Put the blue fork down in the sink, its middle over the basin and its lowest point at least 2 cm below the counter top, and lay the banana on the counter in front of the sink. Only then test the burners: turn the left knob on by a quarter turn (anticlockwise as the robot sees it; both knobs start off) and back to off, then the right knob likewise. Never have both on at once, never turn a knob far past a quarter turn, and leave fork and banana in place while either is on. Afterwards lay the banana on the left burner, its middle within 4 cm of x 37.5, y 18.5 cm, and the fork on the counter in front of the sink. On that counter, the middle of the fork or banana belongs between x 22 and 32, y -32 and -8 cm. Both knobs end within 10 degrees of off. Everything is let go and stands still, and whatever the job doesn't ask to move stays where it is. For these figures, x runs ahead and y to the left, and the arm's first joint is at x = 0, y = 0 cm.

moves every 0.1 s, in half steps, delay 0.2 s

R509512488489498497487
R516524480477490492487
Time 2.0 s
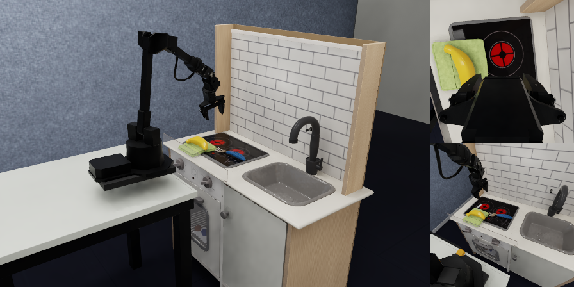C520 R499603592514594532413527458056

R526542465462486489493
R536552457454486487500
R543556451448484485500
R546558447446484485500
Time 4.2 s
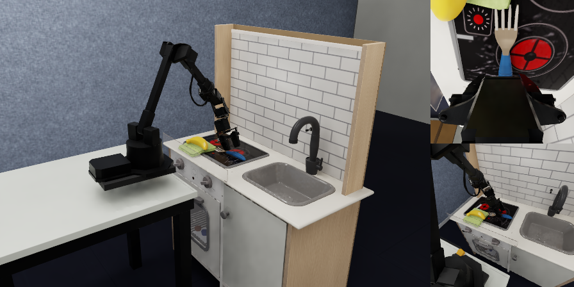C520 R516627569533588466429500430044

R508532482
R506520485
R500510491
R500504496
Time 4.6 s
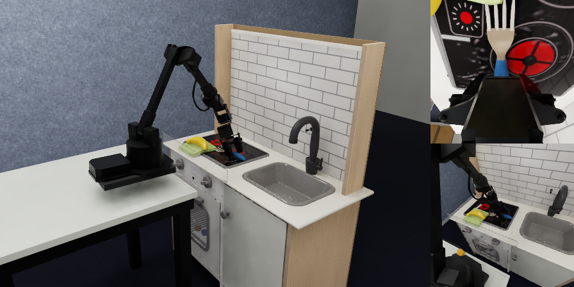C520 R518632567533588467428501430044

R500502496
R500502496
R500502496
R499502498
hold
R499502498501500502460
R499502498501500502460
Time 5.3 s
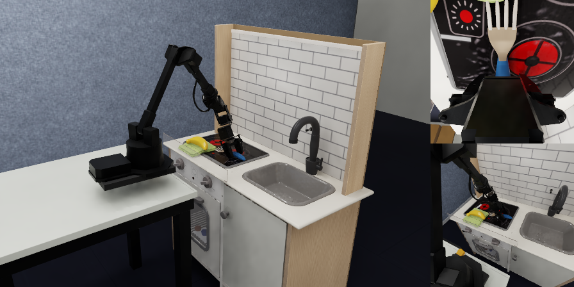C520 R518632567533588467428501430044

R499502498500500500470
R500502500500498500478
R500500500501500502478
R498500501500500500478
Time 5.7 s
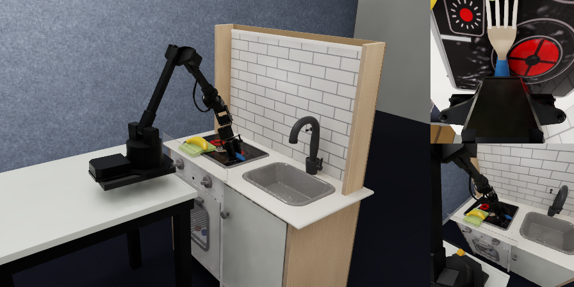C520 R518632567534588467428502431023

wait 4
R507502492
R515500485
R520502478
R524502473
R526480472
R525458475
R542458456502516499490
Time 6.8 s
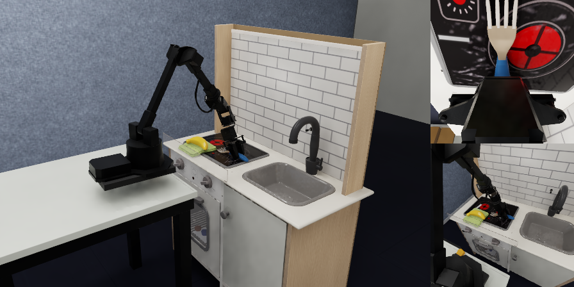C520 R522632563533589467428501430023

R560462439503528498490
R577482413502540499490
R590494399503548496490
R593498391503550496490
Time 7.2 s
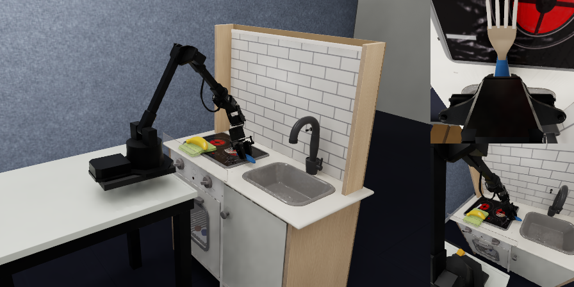C520 R530628552528589464420501441023

R587506385502550499490
R581520391501548497490
R573534397499546498490
R547556424497534504490
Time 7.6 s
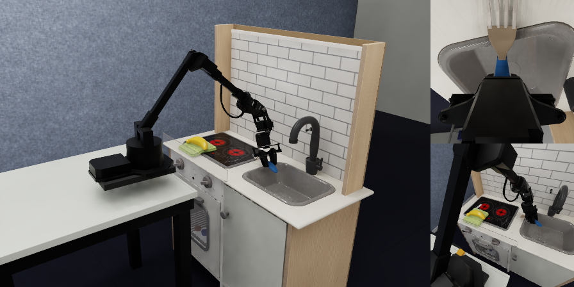C520 R548629533519589458405505468023

R530568447497522504490
R511558475497512504490
R504546491498508501490
R506534499
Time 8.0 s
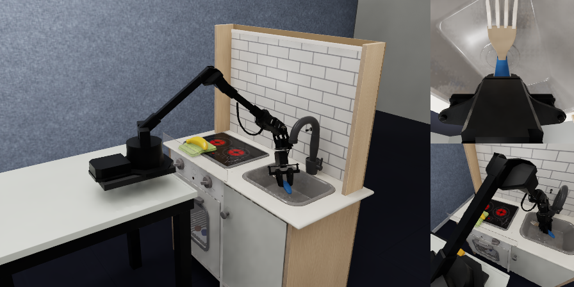C520 R554643521508588454401501484023

R505530502
R508514502
R508502502
R505500502
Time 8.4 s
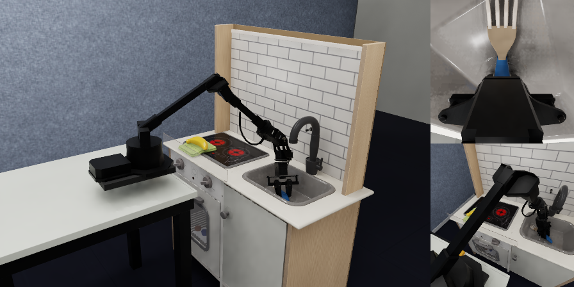C520 R554647521507589454401501486023

R504498500
R503498501
R504498503
R504500503
R503500501
hold
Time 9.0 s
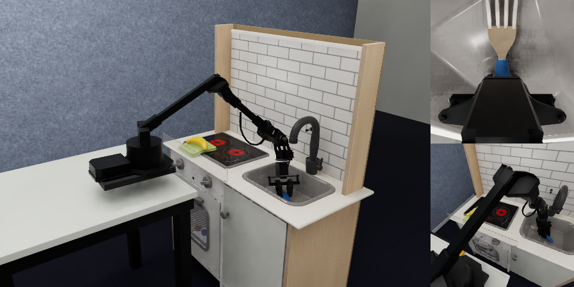C520 R554647521508588454401501486023

hold
hold
R498498501500498500534
R498498501500500500534
R498476513500500500527
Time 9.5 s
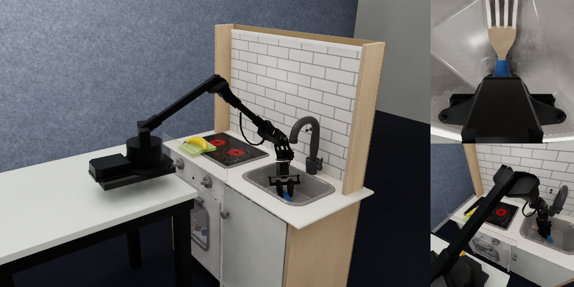C520 R555647521508588454401502486028

R494454526500498500508
R475434550506492503500
R459418571510486506500
R431424594514478508500
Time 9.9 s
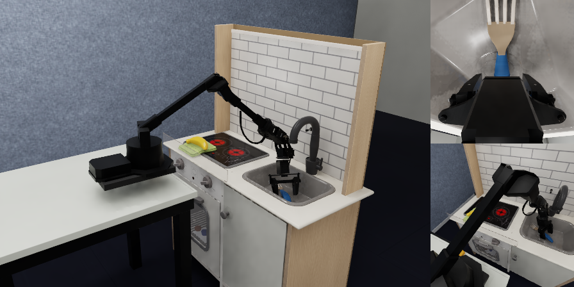C520 R554642523508589454401502487055

R412432604518472511500
R403442609519470510500
R400450609520470507500
R394460610521468509500
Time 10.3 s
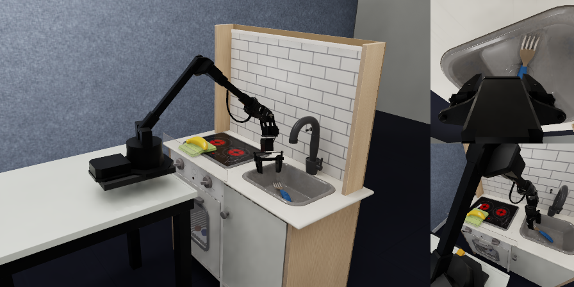C520 R538630539505593464403495475055

R394466610521468509500
R391470609522468506500
R386472607522468506500
R382474605523468508500
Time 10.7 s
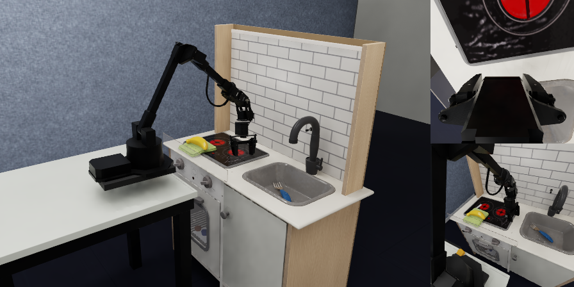C520 R518624559504597477409494458055

R381474603523468508500
R390478594522470506500
R398480589521470504500
R417488569516476505500
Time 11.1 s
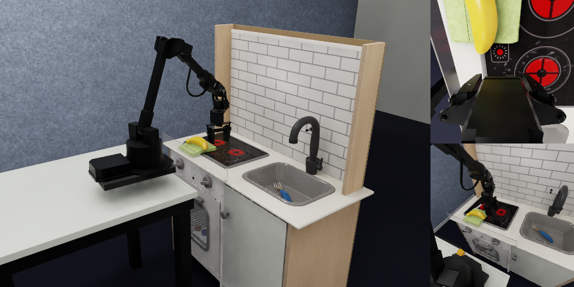C520 R496620579502600493419498441055

R434494553514480504500
R464496529508488502500
R480496513504494500500
R491496505
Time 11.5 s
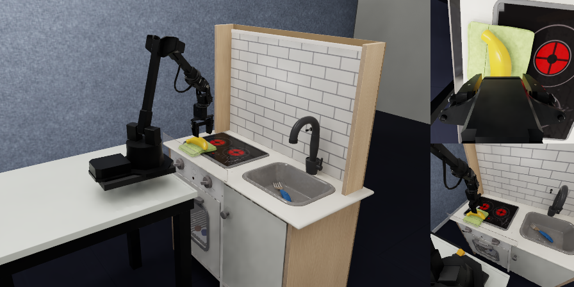C520 R487619587500600500425500434055

R493494504
R493496504
R493496504
R495496503
R497498502
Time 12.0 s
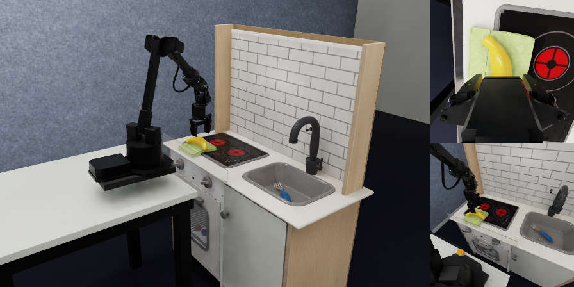C520 R486619588501600500426501433055

hold
hold
hold
hold
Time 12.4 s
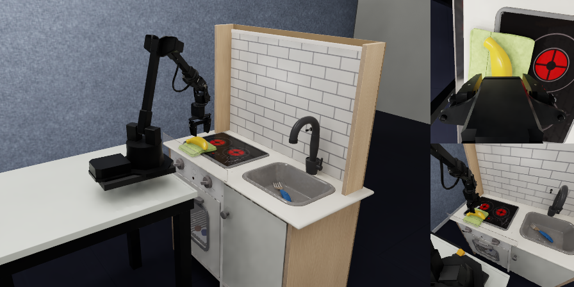C520 R486619588501600501426501433055

R499514498
R499530498
R496540497
R495546496495500503500
R495546491493500504500
R496544493
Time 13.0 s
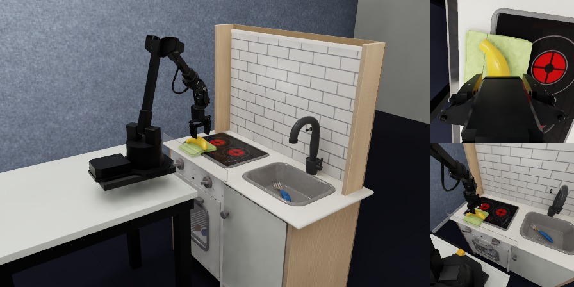C520 R486623589502600503426503433055

R496530493
R496516493
R498508497
R498506497
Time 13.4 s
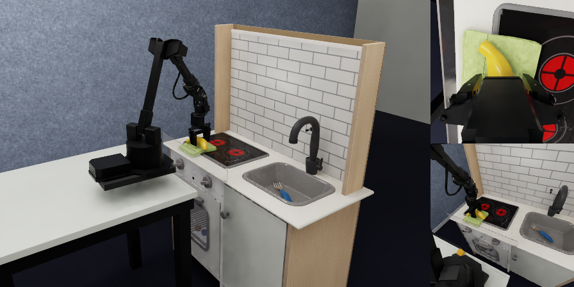C520 R486628588501600502426502433055

R498506497
R498506497
hold
hold
hold
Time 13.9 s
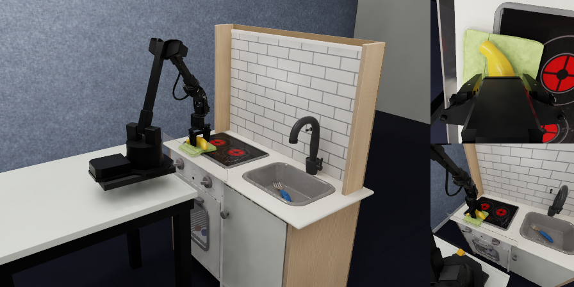C520 R485629588500600501426501433055

hold
R501498502500500500460
R500498500500500500460
R500500500500500500460
R501500502500500500468
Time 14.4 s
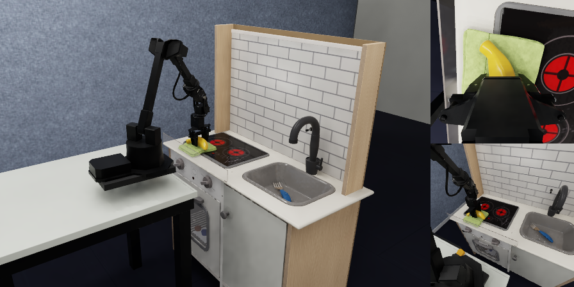C520 R485629588500600501426501433032

R500500500500500500468
R500500500500500500468
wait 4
R503478496
R506458494
R529460466
R553466438502504499490
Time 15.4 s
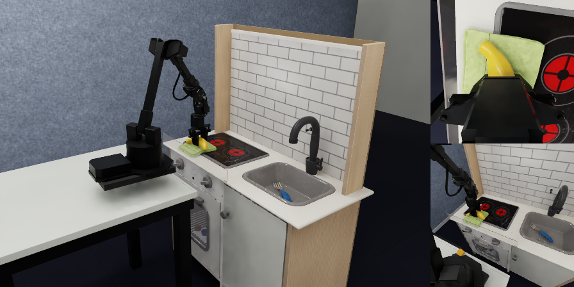C520 R485626587500600501427500431032

R575484405498512501490
R590496386498516501490
R589500377498518501490
R589500372500518500490
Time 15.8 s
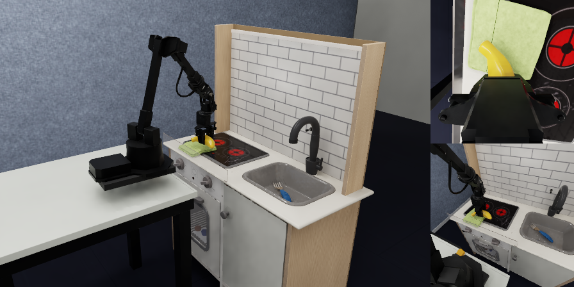C520 R494624574498600499428498431032

R588500371501518497490
R586502367500520496490
R583502366500518496490
R580504364501516497490
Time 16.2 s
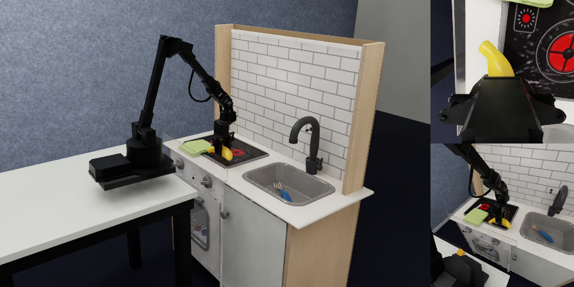C520 R509625552497600500424498435032

R575504360500516496490
R569506361498518497490
R551506375498514497490
R537506385499512498490
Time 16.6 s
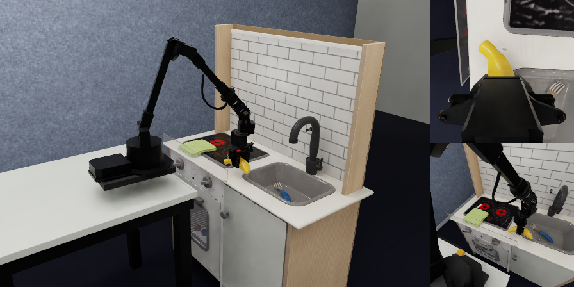C520 R523626526500600502420502440032

R517516420499508498490
R507524448497508499490
R502530471
R504534482
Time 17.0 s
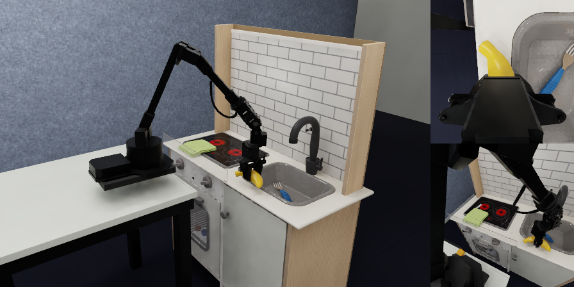C520 R526629515500600502418502443032

R503520485
R502506487
R504498486
R504498486
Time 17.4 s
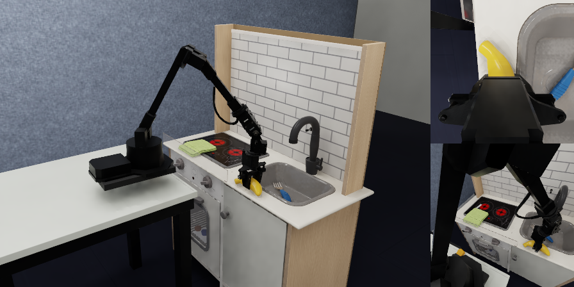C520 R526633514499600502418501443032

R504498486
R504498486
R504498491
R503498494
R503498498
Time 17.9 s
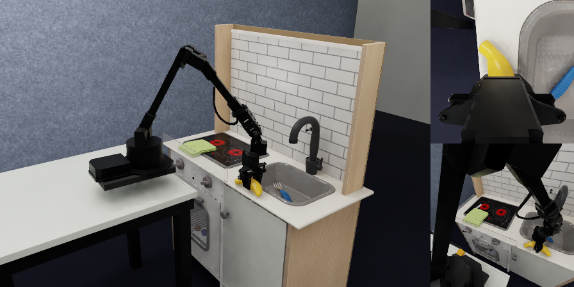C520 R526633513500600502418501443032

hold
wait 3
R500500500500500500524
R498500501500500500524
R498474501500502500521
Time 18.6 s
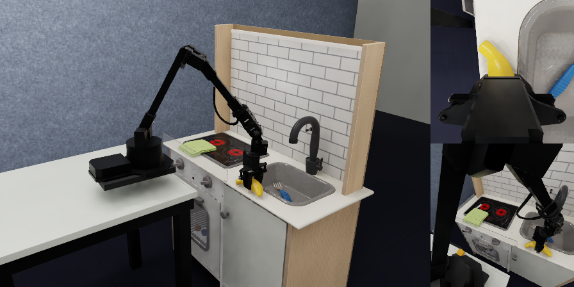C520 R527633512500600501418501443034

R497450502
R473444517501514497500
R451444532501528490500
R413458553502542487500
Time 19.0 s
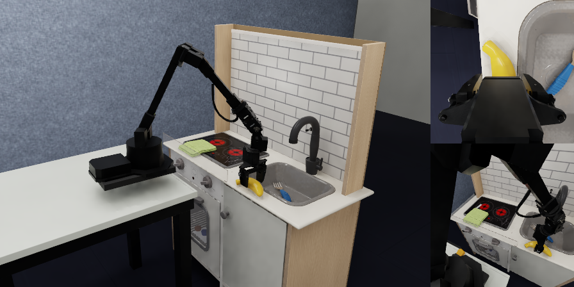C520 R527626512503600501416503446055

R389468571504548486500
R376478581508546486500
R379488579509546483500
R390504573513542486500
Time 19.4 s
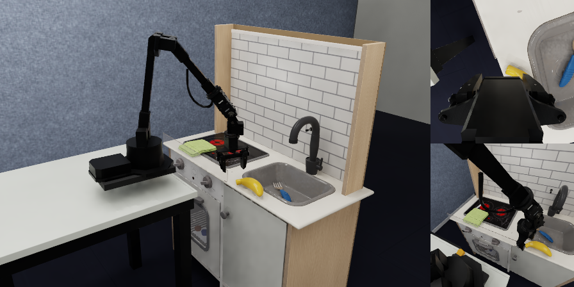C520 R505620524512599499401512488055

R402514571515534489500
R415526566519532494500
R427532566522528494500
R431538566525528504500
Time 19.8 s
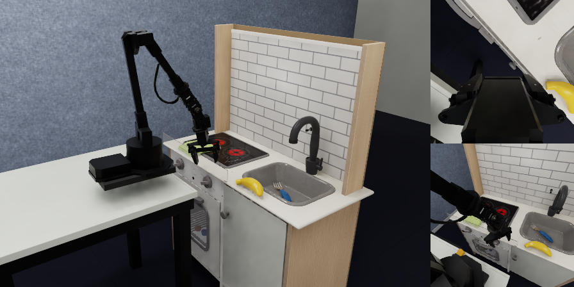C520 R489623537523597506406521526055

R432544570528524509500
R438546562527526515500
R450534542518510515500
R445540549525512520500
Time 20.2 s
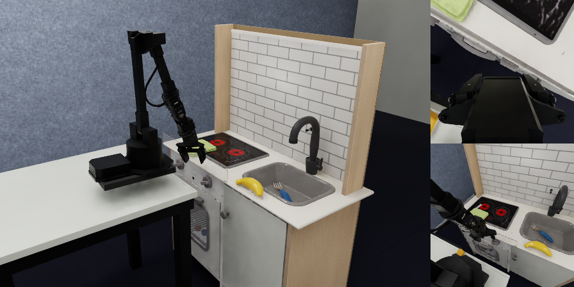C520 R481629550524595521414511550055

R440548561535524531500
R432556563536522540500
R441552558534520540500
R448548554534520540500
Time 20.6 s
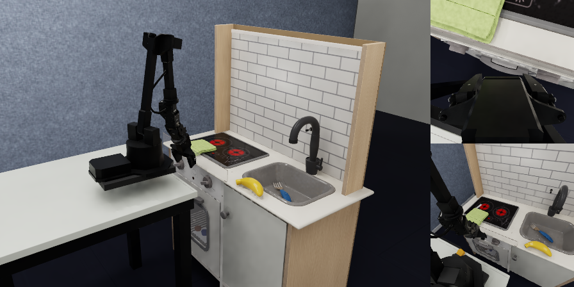C520 R473636561514591540424483563055

R458540551535520542500
R463536548535520542500
R469532543529518536500
R469530535525514532500
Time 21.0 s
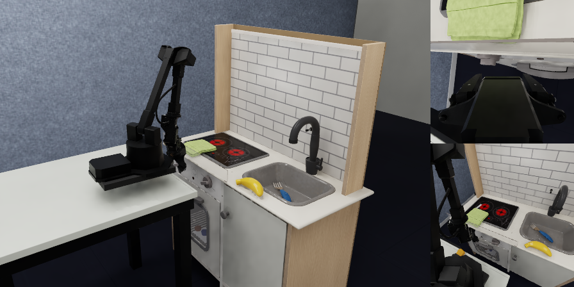C520 R466643574499574567448443563055

R476522527516510521500
R486520519509508511500
R497512520505506502500
R509510520504508495500
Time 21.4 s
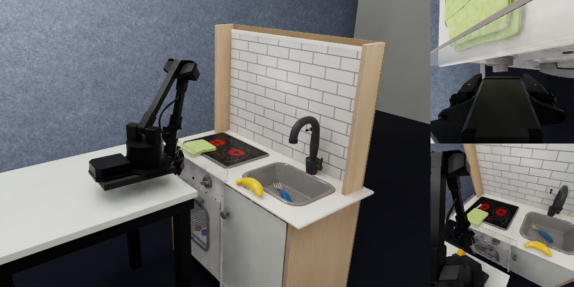C520 R464646580497565576460430558055

R512506521506510494500
R512508521504510495500
R504506511
R497504502
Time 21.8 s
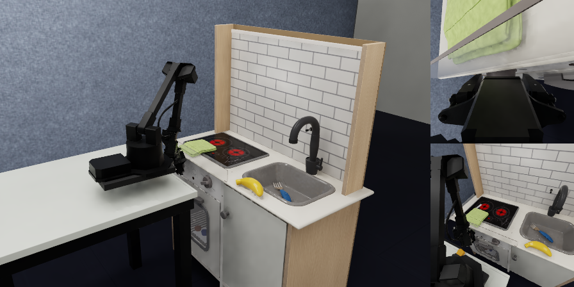C520 R468647584504562578460429558055

hold
hold
R498502501500502500460
R498502501500502500460
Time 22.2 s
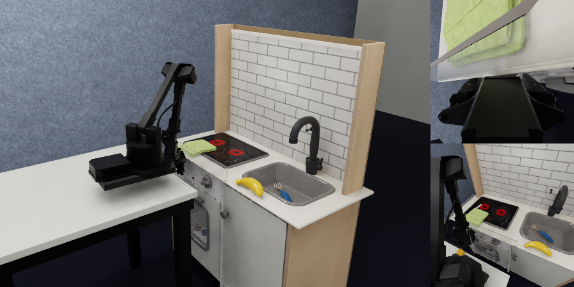C520 R467647584504562579460429558049

R497502499498500501460
R499502498498500501460
R500500500501500502460
hold
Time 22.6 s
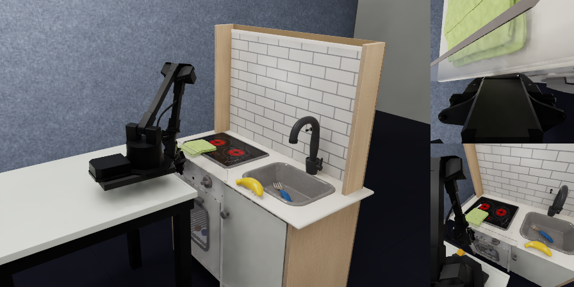C520 R467647584504561579460429558044

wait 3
R500502500490500494490
R499502498482500487490
R499500498468500476490
R497498499458500471490
R496498500455498468490
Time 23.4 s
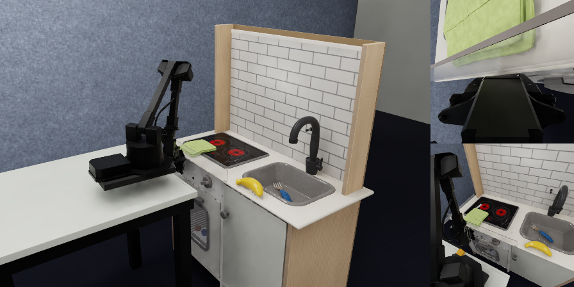C520 R467647584510569572455439565044

R494498501452498467490
R495498498456498470490
R493498499460500474490
R495498498464500477490
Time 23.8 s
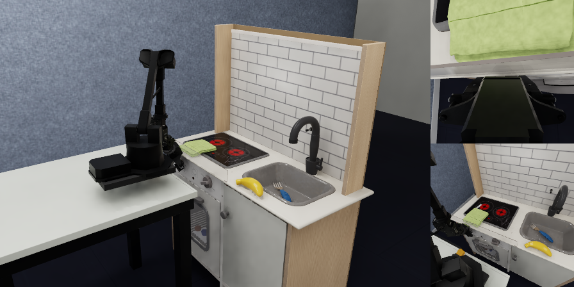C520 R468648584531585542444481581044

R495498498469500481490
R497498499470498480490
R497498499470500480490
R497498499468500476490
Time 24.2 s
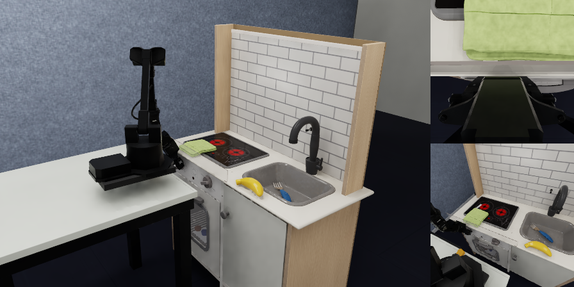C520 R468648584545587521443510582044

R497500495463500475490
R499500494457500469490
R498500497454498466490
R497502495455498468490
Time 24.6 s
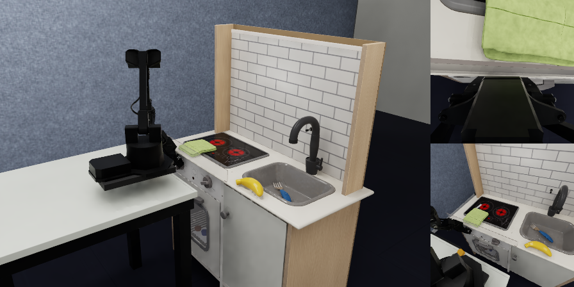C520 R468648583558581501447537576044

R498500497458500471490
R498500497468500476490
R498502497477498483490
R501500497489500492490
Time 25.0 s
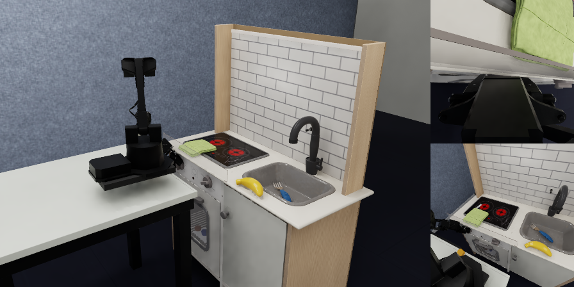C520 R468648583574565480458567561044

hold
hold
hold
R499500498507500508490
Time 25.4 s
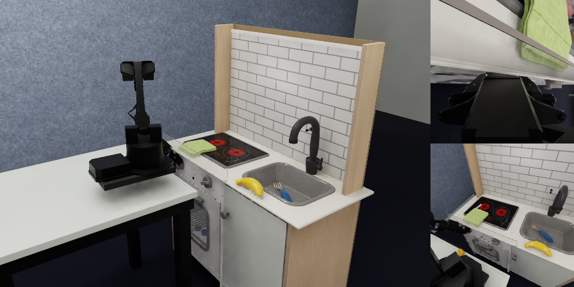C520 R468648583576561478460571558044

R500500500517500514490
R501500502533500523490
R499502503543500531490
R499500503547502535490
R501498502548500537490
R498498501545500535490
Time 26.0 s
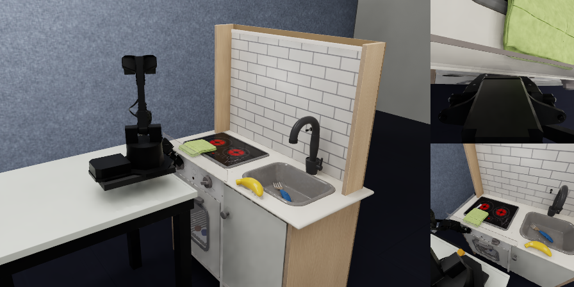C520 R468648583564577497449545574044

R499496498538500531490
R500498496532500528490
R500498496526500527490
R500500496525500525490
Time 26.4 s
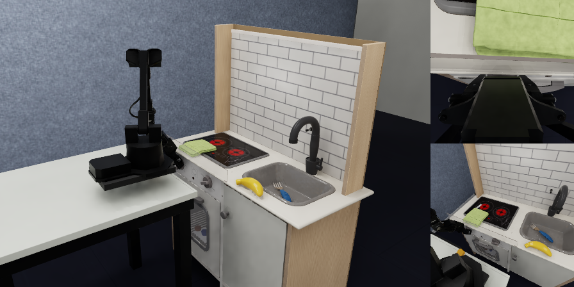C520 R468648584545586525443505582044

R500500496527498524490
R503498496533500527490
R504498495537500530490
R503500494541500532490
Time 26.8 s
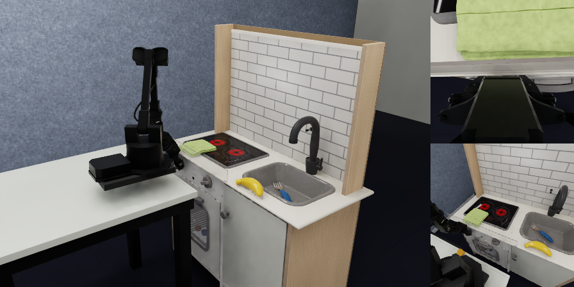C520 R467648584530585542445479581044

R505502493545500535490
R505502493543500531490
R504502491537502530490
R505502493529500523490
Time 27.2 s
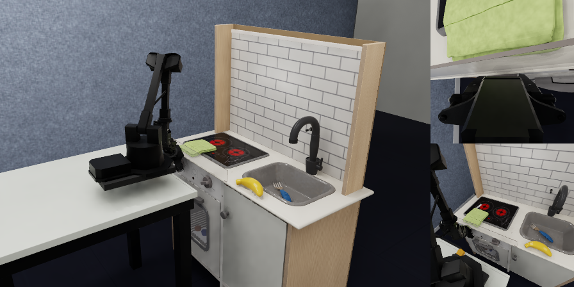C520 R467647584510570571456440566044

R505502493520500516490
R503502494508500507490
R500502496
hold
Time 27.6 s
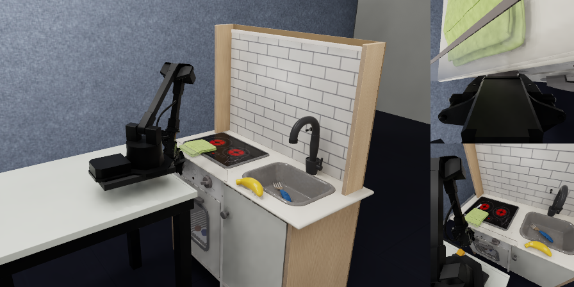C520 R467647584504561579461428557044

R500502496
R500502496
hold
hold
hold
